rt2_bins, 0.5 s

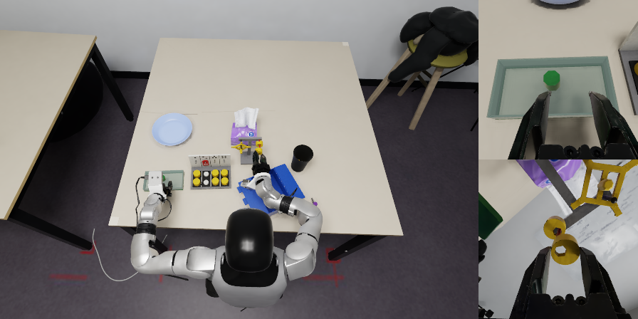R 425 -42 144, 98 10 -15, 2 78 62, 29. L 329 335 67, 80 1 -59, 2 -100 1, 39. Camera -117 40 1077, 48 0 -87, 2 -100 1

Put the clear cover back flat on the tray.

0 128 128 128 128 128 128 255 127 139 128 127 126 134 132
